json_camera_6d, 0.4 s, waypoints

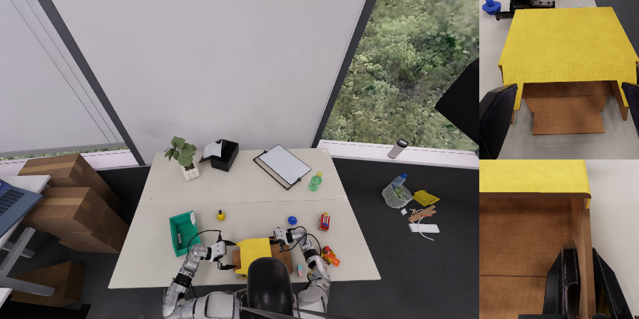R 127 405 991, -92 29 27, -6 -77 63, 2. L -24 419 881, 90 25 37, 6 75 -65, 84. Camera 1039, -1 -65 -76
{"right": {"position": [0.127, 0.405, 0.991], "rotation": [-0.398, -0.566, -0.722, -0.057, -0.771, 0.635], "gripper": 0.002}, "left": {"position": [-0.024, 0.419, 0.881], "rotation": [0.442, -0.606, -0.661, 0.055, 0.754, -0.654], "gripper": 0.084}}

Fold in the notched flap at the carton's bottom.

{"right": {"position": [0.128, 0.408, 0.994], "rotation": [-0.410, -0.574, -0.709, -0.050, -0.762, 0.646], "gripper": 0.000}, "left": {"position": [0.010, 0.436, 0.899], "rotation": [0.446, -0.612, -0.653, 0.049, 0.746, -0.664], "gripper": 0.084}}
